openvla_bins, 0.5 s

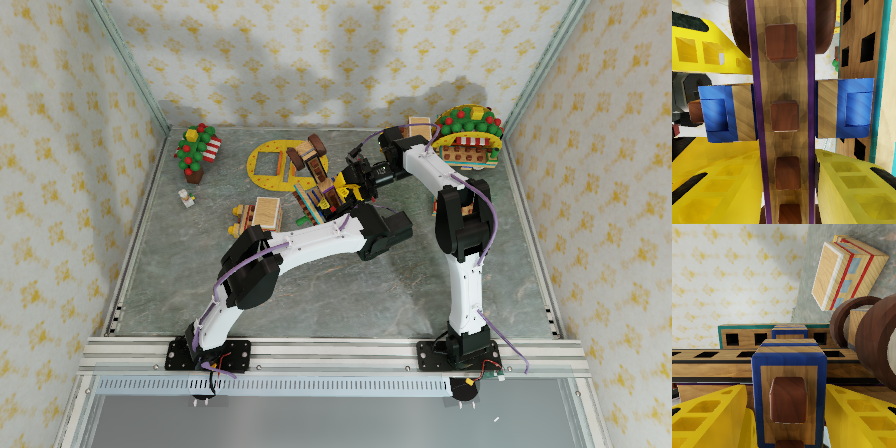R 11 -85 931, -94 34 2, 17 40 90, 50. L -9 -63 890, -44 -64 63, -84 54 -4, 31. Camera 954, 1 -49 -87

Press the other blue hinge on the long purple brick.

165 126 135 99 155 141 245 129 127 128 129 129 128 0
